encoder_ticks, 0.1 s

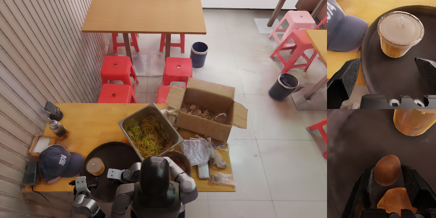R joints -79 20 77 19 77 47 -25, 114 244 43, 6 67 -74, 100 -6 2, 38. L joints 32 18 75 -36 -14 55 -64, 97 370 96, 78 13 -61, 17 -98 1, 81. Camera -151 -12 1193, 54 -1 -84, 0 -100 2
1154,2271,2919,2263,2926,2579,1762,38,2406,2253,2903,1636,1886,2678,1317,81

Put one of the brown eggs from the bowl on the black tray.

1160,2291,2937,2285,2910,2564,1768,33,2406,2253,2903,1636,1886,2678,1317,82
